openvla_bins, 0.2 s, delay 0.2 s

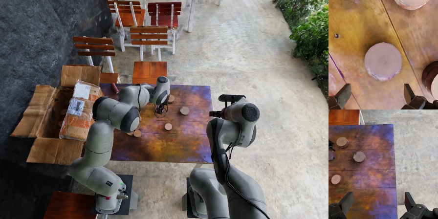R 317 30 1019, 1 5 100, 100 4 -1, 88. L -8 -1 1423, 1 52 86, 44 -77 46, 88. Camera 1277, 1 -50 -86

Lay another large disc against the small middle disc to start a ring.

128 128 128 128 128 128 255 128 129 128 128 128 128 255
